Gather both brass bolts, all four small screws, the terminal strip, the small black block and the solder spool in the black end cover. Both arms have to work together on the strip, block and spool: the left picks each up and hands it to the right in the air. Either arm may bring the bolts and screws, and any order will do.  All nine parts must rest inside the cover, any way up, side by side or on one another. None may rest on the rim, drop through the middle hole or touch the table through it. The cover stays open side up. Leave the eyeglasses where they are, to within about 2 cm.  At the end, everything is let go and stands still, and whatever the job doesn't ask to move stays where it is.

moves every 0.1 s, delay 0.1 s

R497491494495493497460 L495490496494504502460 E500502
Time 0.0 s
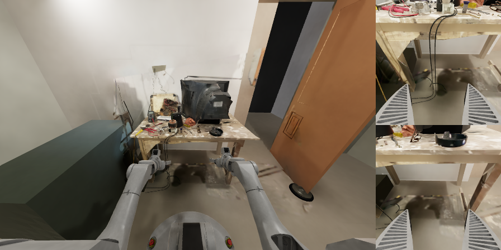C527 R560660414496561579600502504119e555603267 L449664411505565576600498495118e437603264 E500527

R494482488489487495460 L491480492489508504460
R495468484485480492460 L483463491484512506460
R497461480484475490460 L477457486483516506460
R505470492490486492460 L480466496488509505460
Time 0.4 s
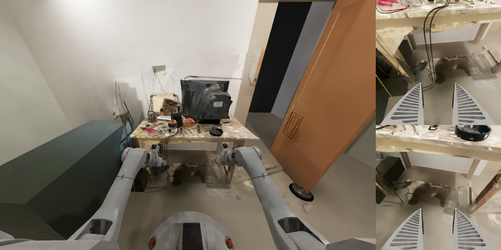C527 R554655407484574565597499525055e566601275 L449658407512577563598500482055e427597274 E500527

R508467482484482488474e606429562 L469463485482511509477e406387556
R503459467477474485491e606390581 L458451474474516511493e412342571
R507448452472470482500e597362587 L442437461469518514500e425310573
R520440441470470479500e580341586 L418425451465517516500e446287568
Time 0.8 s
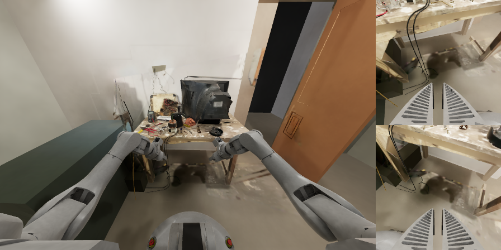C527 R540649402474582551587498549017e587588290 L458651405520584551593500464019e409577289 E500527

R533437435472476479500e562341570 L395418443467510516500e462290545
R534435430475481481500e543350553 L384412438470504514500e475304521
R526438427480488485500e532377533 L387414432475498511500e476334494
R513442428485492489500e522402519 L399417428480494507500e476361474
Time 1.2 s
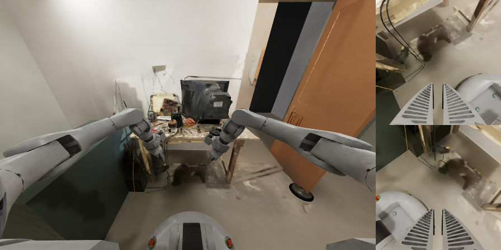C527 R535641381477595521568500574017e601558309 L453642392516596525581502442019e401538305 E500527

R500451441493496493500e517429507 L418425431486492504500e472394460
R485466452499498496500e512452500 L443435437492493501500e471424452
R482479468502499499500 L469451456498495499500e475454456
R483487477 L488467481503498499500
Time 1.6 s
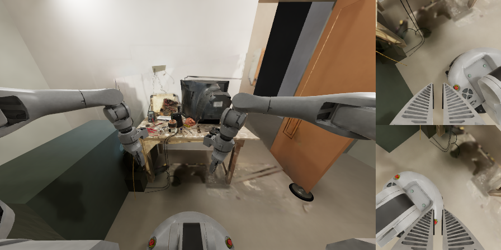C527 R533628357484598509563503577017e607534313 L430625367509599508584496446019e394508297 E500527

R491494487 L497486493
R497497497e501491500 L498496497
Re500493500
R499497503
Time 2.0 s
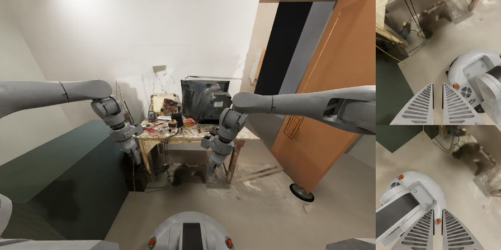C527 R530627351484598509563503577017e608531312 L428619365510599510584497447019e390504291 E500527

R499499501
hold
hold
hold
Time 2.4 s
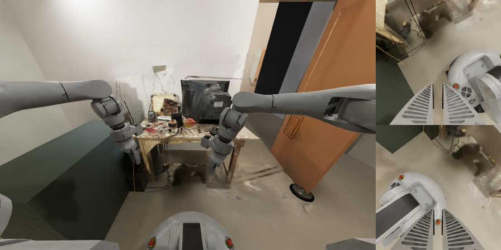C527 R530626352484598510563503577017e608530312 L428619365510599510584497447019e390504291 E500527

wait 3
B505502499
B509504498
B514506497
B518507496
B520508496
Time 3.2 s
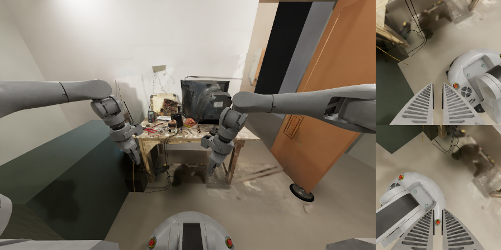C527 R530626352484598510563503577017e608530312 L428619365510599510584497446019e390504291 E500527

B521509496
B521509495
B521509495
B520509495
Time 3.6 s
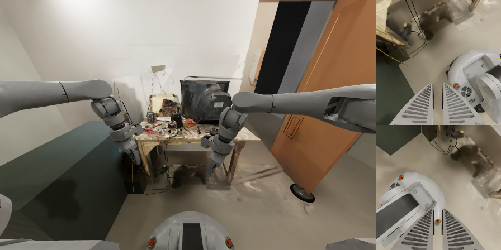C527 R530626357484598510564503577017e608530316 L428619370510599510584497446019e390504296 E500527

B520509495
B520509496
B520509496
B521509496
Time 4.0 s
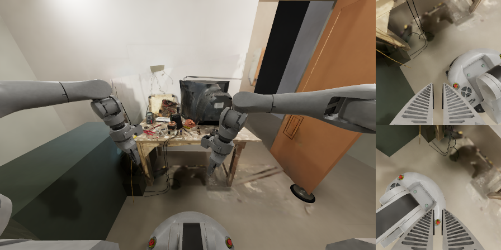C527 R529628351484598510564503577017e607532311 L427622365510599510584497446019e389506291 E500527

B521509495
B521509495
B521509495
B520510495
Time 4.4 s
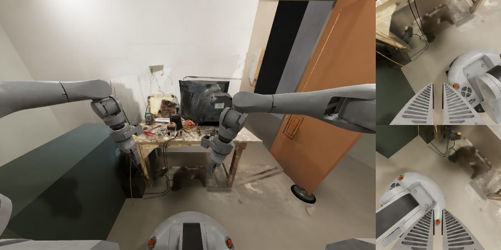C527 R526627351484598510563503577017e604531311 L424621364510599510584497446019e386505290 E500527

B520510496
B520510496
B520509496
B521509495
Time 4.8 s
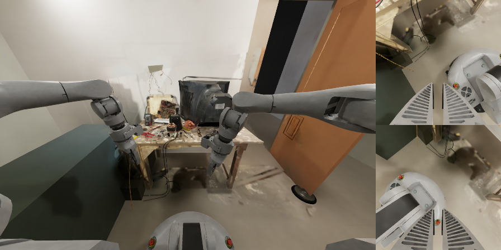C526 R529624352484598510564503577017e607528312 L427618365510599510584497446019e389502292 E500527

B521509495
B521509495
B521509495
B520509496
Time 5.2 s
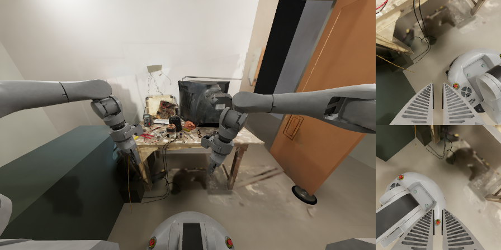C527 R531627353484598510563503577017e609531313 L429621365510599510584497447019e391505291 E500527

B520509496
B520509496
B520509495
B521509495
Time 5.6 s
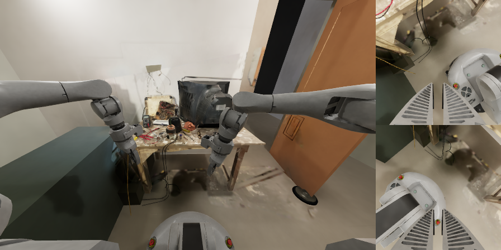C526 R530625352484598510565503576017e607529310 L429619367510599510583497445019e389503294 E500527

B521509495
B521510495
B521510496
B520510496
